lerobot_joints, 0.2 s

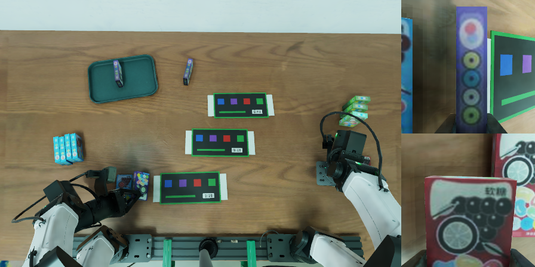R joints -17 75 29 -28 23 -16, 202 -381 45, 14 -45 -88, -12 -89 44, 46. L joints 40 67 15 -46 48 35, 143 214 44, 40 -61 -68, 3 -73 68, 16. Camera 65 32 799, 33 -1 -94, 0 -100 1
{"right_j1.pos": -16.6, "right_j2.pos": 74.7, "right_j3.pos": 29.4, "right_j4.pos": -28.0, "right_j5.pos": 22.9, "right_j6.pos": -15.9, "right_grip.pos": 51, "left_j1.pos": 39.8, "left_j2.pos": 67.4, "left_j3.pos": 14.5, "left_j4.pos": -46.4, "left_j5.pos": 48.0, "left_j6.pos": 35.1, "left_grip.pos": 17}

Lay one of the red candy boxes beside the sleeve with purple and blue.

{"right_j1.pos": -15.8, "right_j2.pos": 71.9, "right_j3.pos": 32.2, "right_j4.pos": -28.3, "right_j5.pos": 22.2, "right_j6.pos": -14.8, "right_grip.pos": 48, "left_j1.pos": 39.5, "left_j2.pos": 68.2, "left_j3.pos": 13.2, "left_j4.pos": -46.0, "left_j5.pos": 49.6, "left_j6.pos": 34.4, "left_grip.pos": 16}
